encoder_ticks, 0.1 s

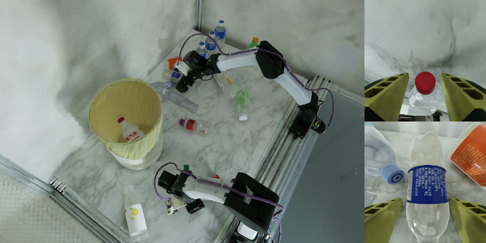R joints 16 142 110 -18 1 2, 606 -168 19, 62 13 -77, 20 -98 0, 86. L joints 6 94 49 -50 8 -54, 234 300 19, -9 -15 -98, 86 -51 0, 57. Camera 128 518 1029, 29 -42 -86, -83 -56 -1
2225,3666,3298,1844,2058,2067,86,2117,3122,2608,1476,2140,1430,57

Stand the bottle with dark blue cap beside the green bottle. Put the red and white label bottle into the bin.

2225,3666,3301,1847,2062,2063,87,2115,3121,2608,1479,2137,1427,58
